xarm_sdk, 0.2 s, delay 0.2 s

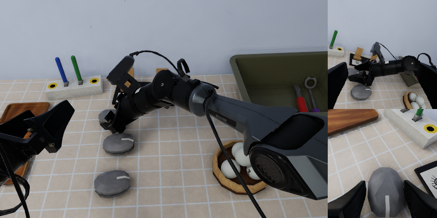R 476 164 29, 30 67 -68, 91 -41 -1, 59. L 299 216 224, 92 -39 -7, -31 -81 50, 97. Camera 10 27 525, 70 1 -71, -1 -100 -2
right.set_servo_cartesian([475.8, 163.9, 28.7, -179.2, -47.3, 64.9])
right.set_gripper_position(501)
left.set_servo_cartesian([298.7, 215.6, 224.3, 97.6, -59.9, 60.4])
left.set_gripper_position(824)

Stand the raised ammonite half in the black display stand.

right.set_servo_cartesian([477.2, 163.8, 29.9, -179.9, -47.7, 65.3])
right.set_gripper_position(327)
left.set_servo_cartesian([298.7, 215.6, 224.4, 97.6, -60.0, 60.4])
left.set_gripper_position(834)
